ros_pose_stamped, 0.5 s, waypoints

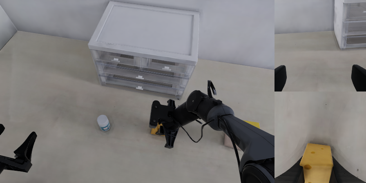R 334 -76 27, -4 39 -92, 100 6 -2, 26. L 182 299 187, 97 2 -25, 0 -100 -7, 84. Camera 104 -43 634, 51 11 -85, 21 -98 0
right_pose: {position: {x: 0.3340, y: -0.0759, z: 0.0270}, orientation: {x: -0.673, y: -0.712, z: -0.130, w: 0.152}}
right_gripper: {position: 0.0264}
left_pose: {position: {x: 0.1817, y: 0.2987, z: 0.1873}, orientation: {x: -0.790, y: 0.021, z: -0.612, w: 0.028}}
left_gripper: {position: 0.0841}

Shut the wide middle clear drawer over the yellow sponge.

right_pose: {position: {x: 0.3551, y: -0.1233, z: 0.1246}, orientation: {x: -0.833, y: -0.530, z: -0.128, w: 0.096}}
right_gripper: {position: 0.0243}
left_pose: {position: {x: 0.2791, y: 0.1915, z: 0.1710}, orientation: {x: -0.874, y: 0.085, z: -0.467, w: -0.106}}
left_gripper: {position: 0.0500}
